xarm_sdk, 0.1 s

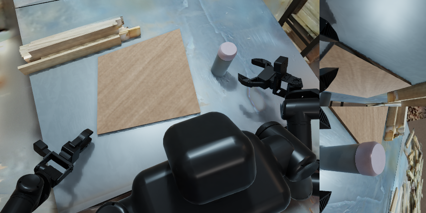R 379 -424 147, 84 36 -41, 39 -92 0, 94. L 361 308 55, 53 -65 -54, 29 -46 84, 47. Camera 31 108 1033, 33 -13 -94, -37 -93 0
right.set_servo_cartesian([379.2, -424.2, 147.0, -180.0, -66.0, 23.1])
right.set_gripper_position(850)
left.set_servo_cartesian([361.4, 307.5, 55.3, 123.1, -3.4, 37.3])
left.set_gripper_position(420)

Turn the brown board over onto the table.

left.set_servo_cartesian([351.6, 328.0, 87.4, 122.7, -3.7, 37.7])
left.set_gripper_position(495)
